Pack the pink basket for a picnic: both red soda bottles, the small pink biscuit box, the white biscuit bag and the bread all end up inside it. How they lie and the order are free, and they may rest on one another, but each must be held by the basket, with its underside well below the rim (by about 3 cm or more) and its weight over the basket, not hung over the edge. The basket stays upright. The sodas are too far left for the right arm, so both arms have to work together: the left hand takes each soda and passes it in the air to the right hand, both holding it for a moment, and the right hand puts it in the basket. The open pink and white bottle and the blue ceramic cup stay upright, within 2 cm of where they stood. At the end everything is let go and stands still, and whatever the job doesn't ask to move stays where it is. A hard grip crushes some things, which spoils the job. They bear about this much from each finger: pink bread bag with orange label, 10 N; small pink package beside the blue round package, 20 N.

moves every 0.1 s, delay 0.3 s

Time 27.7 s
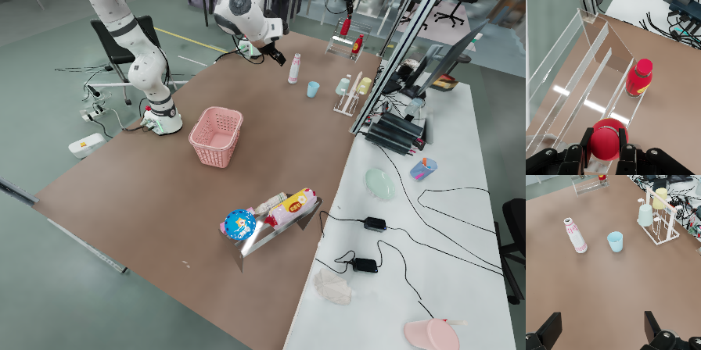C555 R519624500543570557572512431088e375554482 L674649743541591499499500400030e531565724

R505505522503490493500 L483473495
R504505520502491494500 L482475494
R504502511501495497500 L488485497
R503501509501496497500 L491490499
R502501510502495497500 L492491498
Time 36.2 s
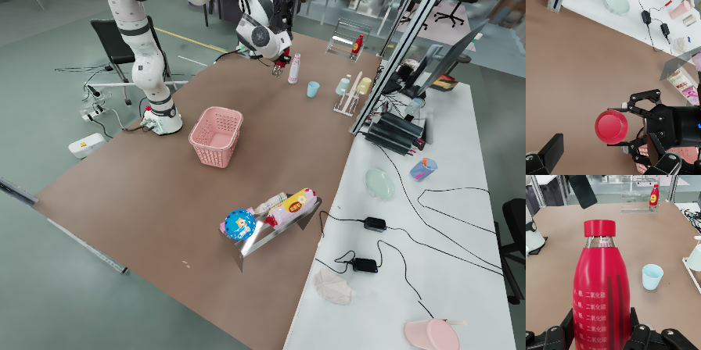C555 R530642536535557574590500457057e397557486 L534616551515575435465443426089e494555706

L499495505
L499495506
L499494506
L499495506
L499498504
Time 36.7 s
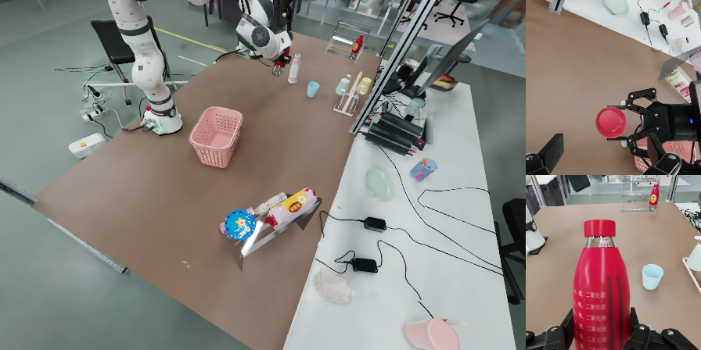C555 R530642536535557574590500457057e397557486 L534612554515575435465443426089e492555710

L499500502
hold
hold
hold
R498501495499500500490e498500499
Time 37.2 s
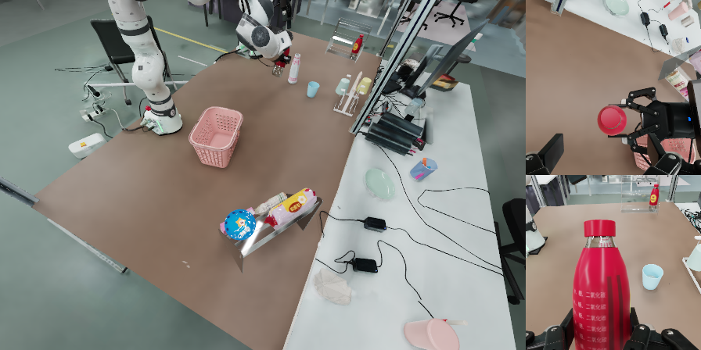C555 R530642536535557574590500457057e396557486 L533610556515575435465443426089e491555711

R492504480495499500490e492498497
R483507458491499499490e481496494
R474509438487500498490e470494493
R463512426483499497490e461494495
R453517418479499498490e455495499
R445520415477499500490e452498505
R437522413475499501490e451501511
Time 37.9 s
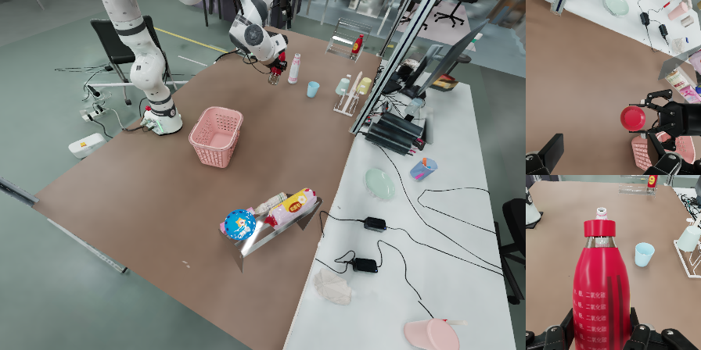C555 R522645516536567564591491459057e388556484 L533610556515575435465443426089e491555711

R432523416475498503490e452504518
R428523422475498504490e454508524
R429523430477498506490e461510528
R432521439479498507490e467512531
R438519450481498507490e474513530
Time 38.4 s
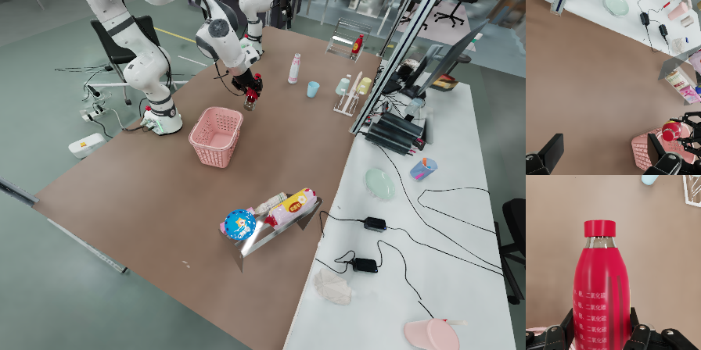C555 R491656470534589531592476469057e364556489 L533610556515575435465443426089e491555711

R448515461485499506490e480512527
R462511473489499505490e486510521
R479506485494499503490e494505511
R494501494e498502503
R501499500
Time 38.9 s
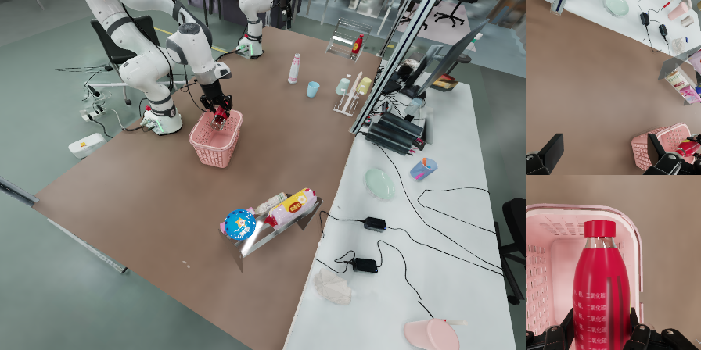C555 R459666442522598500596479480057e349561503 L533610556515575435465443426089e491555711

R502499500
hold
hold
hold
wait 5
L508501501e502500498
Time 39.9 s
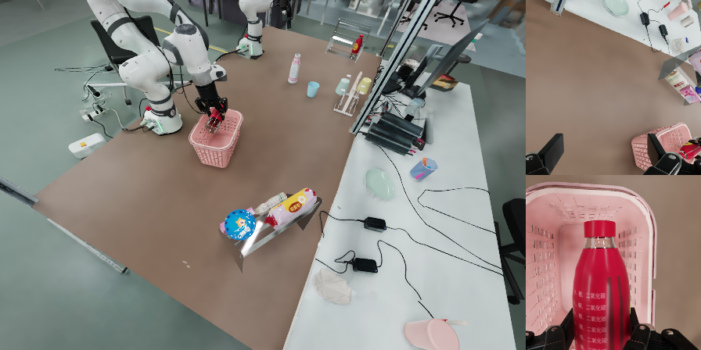C555 R455667439520598496596480481057e347563505 L533610556515575435465443426089e491555711

L532504502502498498500e506501493
L567509506503496496500e513502486
L601514513505495494500e521505479
L625519526506494493500e529507477
L642523543508493493500e536509478
L654527564509493493500e543512482
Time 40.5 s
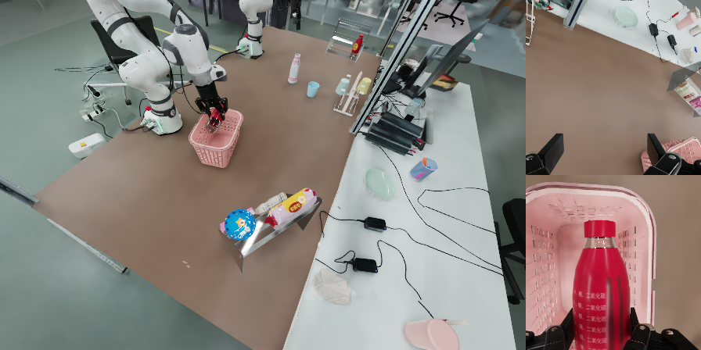C555 R455667439520598496596479481057e347563505 L553613560521576438466446423089e495555709

L592517542506496496500e529509490
L597520559507495496500e534511496
L623528595510494495500e544515500
L603524581508494496500e537513500
L587526583507496497500e537516503
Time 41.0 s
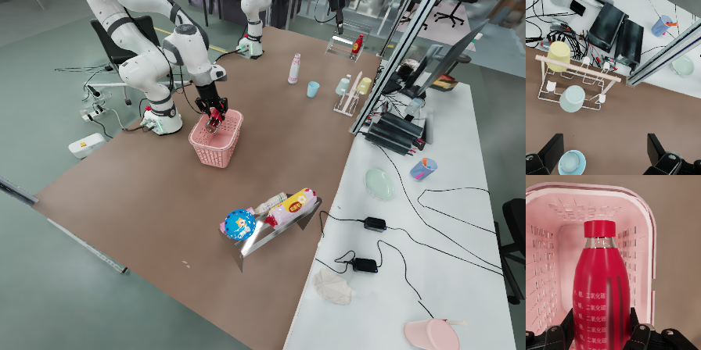C555 R455667439520598496596479481057e347563505 L616624585536580452470461413089e512560701

L582527603510497497500e537517511
L583526611509494498500e535515514
L568529607508496500500e536519517
L550526600509498499500e530519518
L549524609508495500500e527516521
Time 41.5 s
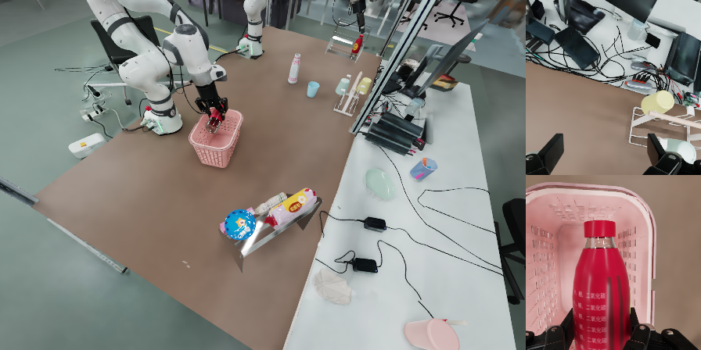C555 R455667439520598496596479481057e347563505 L670639643546584472479479404089e530566705

L538526606507497501500e526518524
L523521581506499501500e520516518
L528529630509495501500e523520531
L518526605506498501500e519518528
L508510534502501501500e509510510
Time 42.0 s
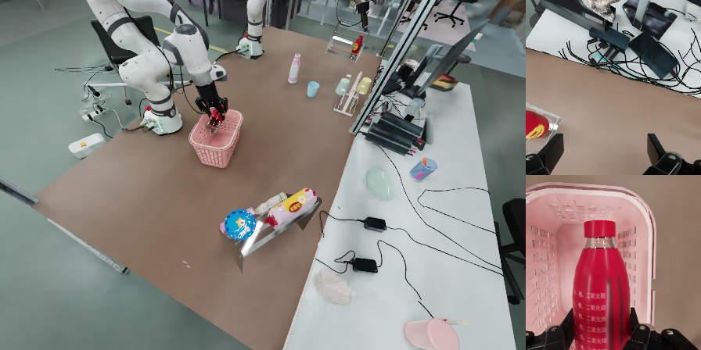C555 R455667439520598496596479481057e347563505 L692652693548587486485493401089e544575714

L502501504e503503501
L501500504
hold
hold
hold
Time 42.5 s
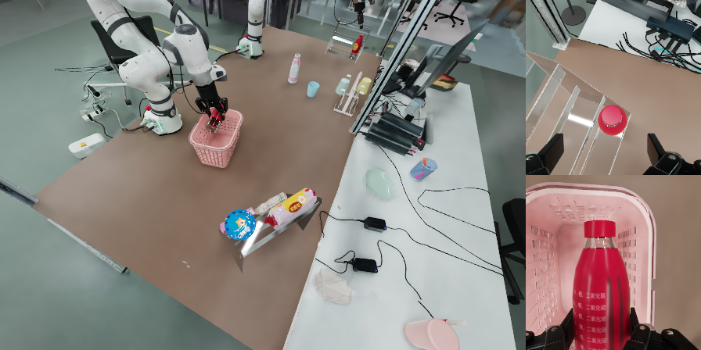C555 R455667439520598496596479481057e347563505 L697660728547588495488500401089e550580724

hold
hold
hold
hold
hold
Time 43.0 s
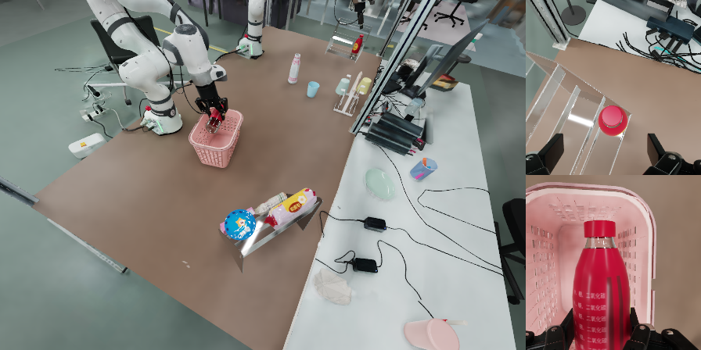C555 R455667439520598496596479481057e348562505 L698660728546588495488500401089e551581724

R500512501 L502504500500500500495
R501524501 L504507499500500500495
R502532501 L505509498500500499491
R502530501499500499490 L506508498500500499495
R502528502 L505508498500500500491
R501529502 L505508499500500500495
R502529501 L505508498500499500489
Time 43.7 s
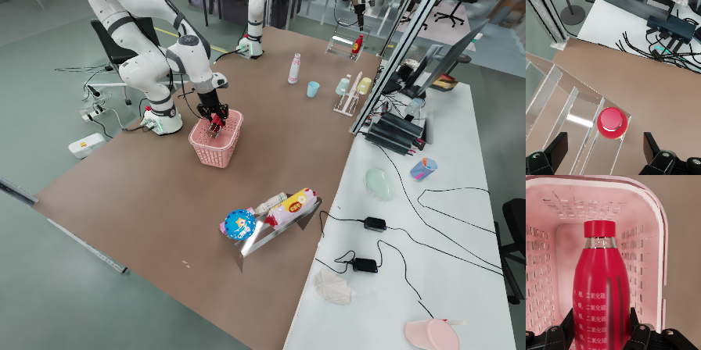C555 R456676440520598497596480481057e353560501 L699663728547588494488500401080e552582724

R502528500500500499490 L505507498500499500494
R503528501 L506507498501500500490
R504528500 L506508499501500500495
R506528499 L505508500501500500493
R507528498 L505507500
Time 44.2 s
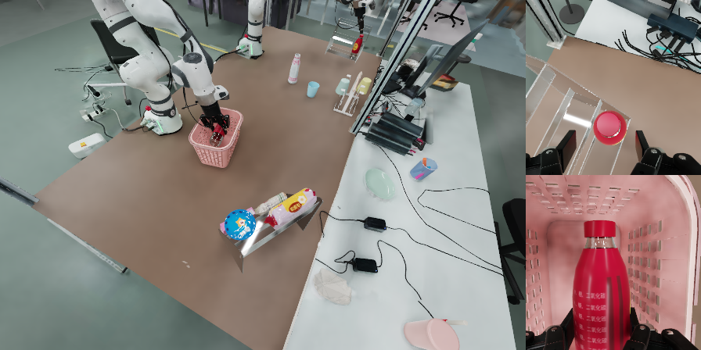C555 R456691440521598496596479481057e365556493 L701667727546588494488500401066e555586723

R507526499 L505507500500499499495
R507524499 L505508499
R504521499 L505508499
R503519499 L505508498
R502518500 L506508499
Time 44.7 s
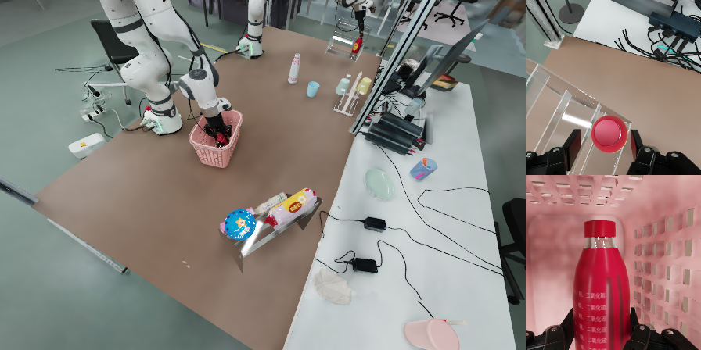C555 R459706440521598496596479481057e383555481 L704672727547588495489500401057e557589723

R502517500 L506508499
R501510500500500499514 L504504500500500500460
R502502499500500499507 L501500500500500500460
R501498501500500499507 L499499500500500500460
L499499500501500500460
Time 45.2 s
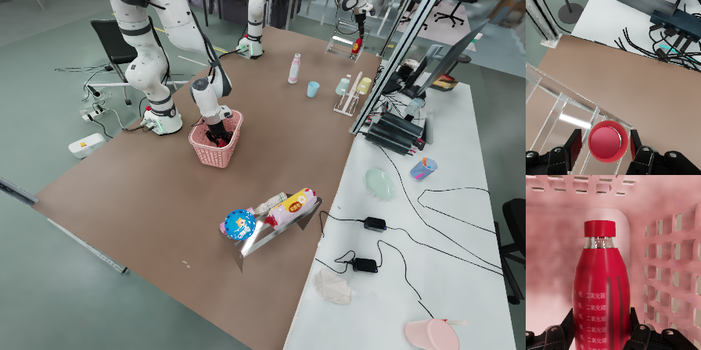C555 R460716440521598496596479481057e398558478 L706676726547588495489500401054e560593723

R500494501 L499500500501500500467
R500488500 L499500500500500500470
R498484501 L499500500500500500471
R496485503 L499500500500500500471
R500492500500500500472 L499491500
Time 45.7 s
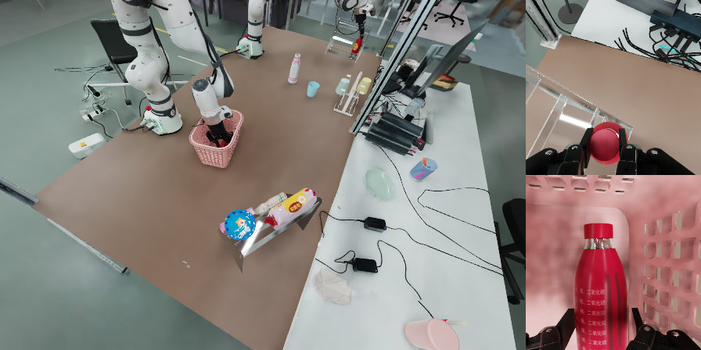C555 R460714440522597495596478481064e399558478 L707676726547588495489500401030e560593723

R503498500500500500472 L499481500
R505501501500500500475 L499468500
R505500500500500500484 L498464500
R504499500500500500494 L498467501
R503500500 L499468501
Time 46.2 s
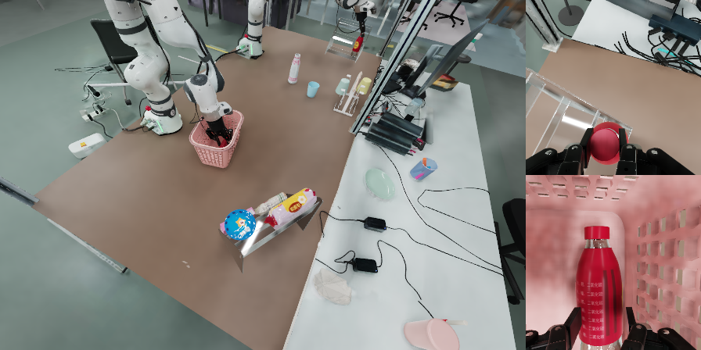C555 R461710440522597496596477481047e390556478 L707671726547588494488500401030e559592723

R503500500 L499466501
R503500500 L499466500
R499486501 L492461499
R494473502 L488456498
R484458503 L478453497
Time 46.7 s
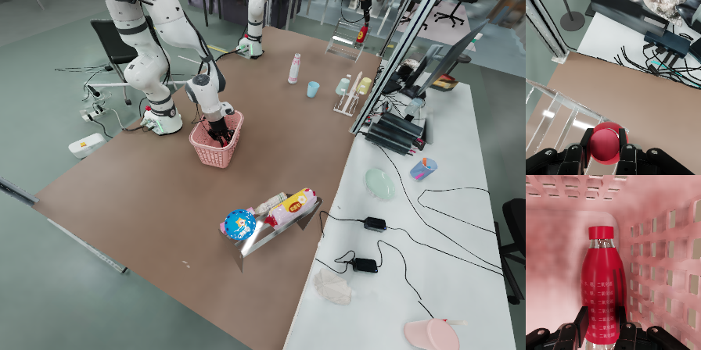C555 R463710439523597495596477481036e389556479 L707653726547588494488499401030e556587723

R479454505 L472456496
R482452506501500503510 L469462495
R484451504501500504510 L470461494
R490456501501500505528e465514536 L481478497
R493463501501500506521e482510526 L493495500
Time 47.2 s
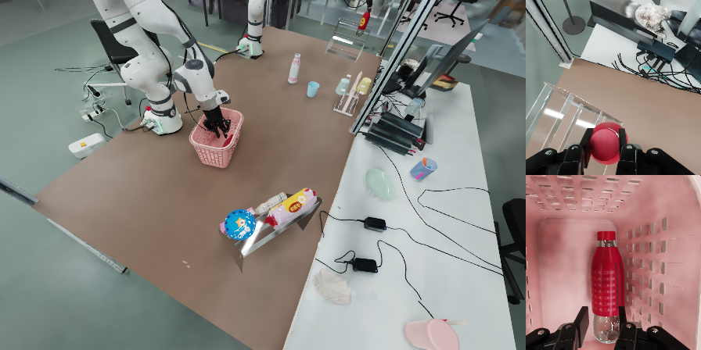C555 R458693440523597496596477482037e367555488 L698630724547588494488499401030e547578722

R496471501501500506519 L502507502
R498481500500501503510 L503503501
R496485500500501503522 L500497501
R495486500500500503521 L499498501
R497482499500500503519
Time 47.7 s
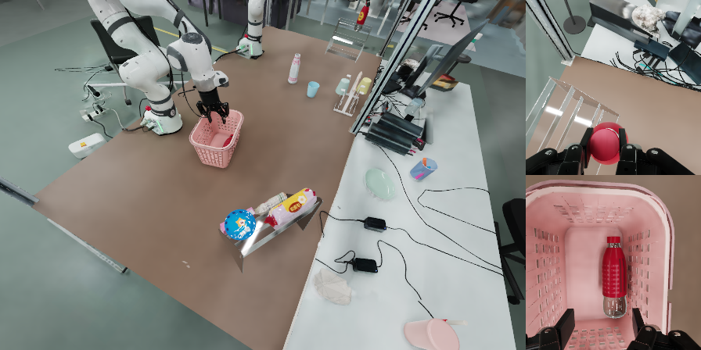C555 R455673441515599498597485481066e351560502 L692623722547588494488500401030e541572722

R496486499500500503510
R496491500
R498492499
R497492499499501502500
R496493500
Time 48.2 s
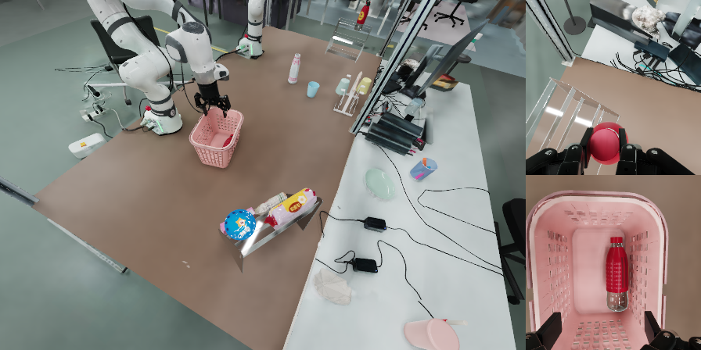C555 R454666442511599499598489482088e349562504 L692622723547588494488500401030e541572722

R497492500
R497493500500500502500
R497496499
R499498499
R499501499
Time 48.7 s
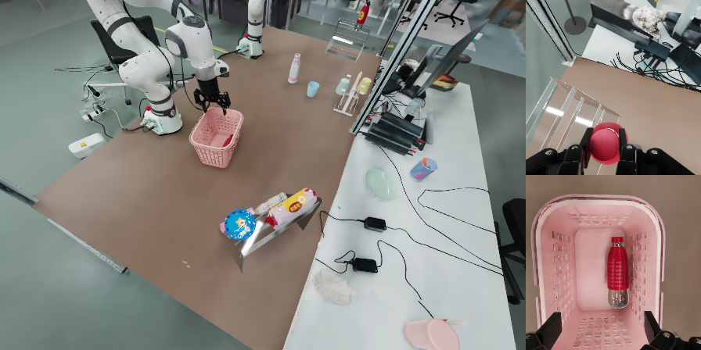C555 R453662442510600499598490481088e349562504 L692622723547588495489500401030e541572722

R498501499
R498500499
R498500499
hold
hold
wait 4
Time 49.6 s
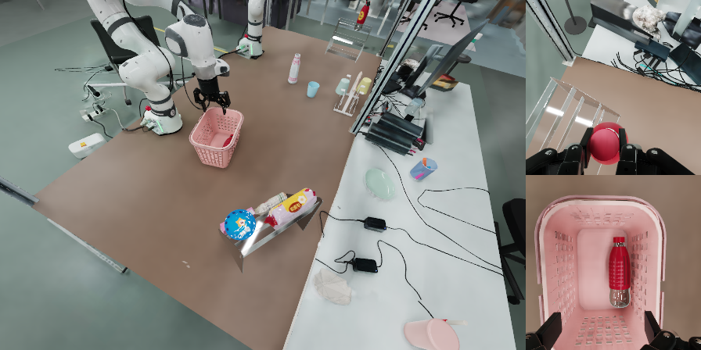C555 R453661442509600499598491481088e349562504 L692622723547588495489500401030e541571722

L499500493e499500498
L498500474499500500490e497498494
L496500447497501499490e495496488
L491501421495502498490e491494483
L483502403494502498490e487492479
L472501386493502499490e483491477
L460500372492503499490e480491476
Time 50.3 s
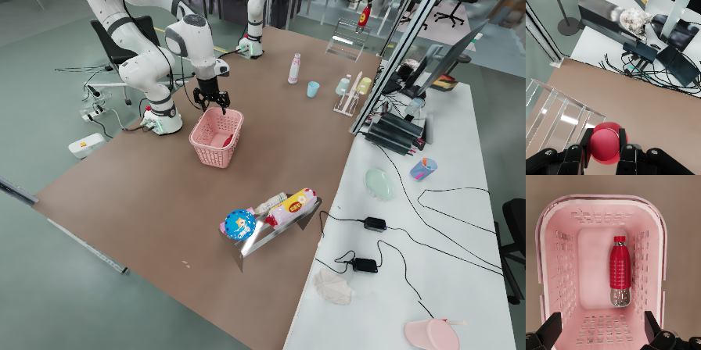C555 R453661441508600499598492481088e349562505 L691622707547588491487497401030e539570718

L446500364491503499490e477490476
L429501362490504499490e472489478
L413501363489505500490e469489480
L397501370488506502490e468489484
L385502380488506503490e467490487
